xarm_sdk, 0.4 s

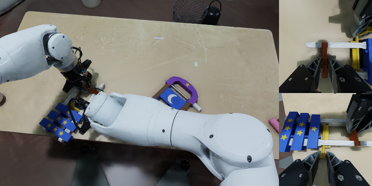R 379 161 18, 18 46 -87, 94 -35 1, 13. L 492 199 14, -9 -24 -97, -94 35 0, 12. Camera 181 -62 745, 41 7 -91, 17 -99 0
right.set_servo_cartesian([378.6, 160.6, 18.4, 179.6, -29.8, 69.6])
right.set_gripper_position(146)
left.set_servo_cartesian([491.9, 199.4, 14.2, 180.0, -15.0, -110.6])
left.set_gripper_position(126)

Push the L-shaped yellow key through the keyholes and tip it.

right.set_servo_cartesian([377.9, 162.3, 20.1, 179.5, -29.2, 69.6])
right.set_gripper_position(477)
left.set_servo_cartesian([492.2, 199.8, 14.3, 179.9, -15.1, -110.6])
left.set_gripper_position(0)
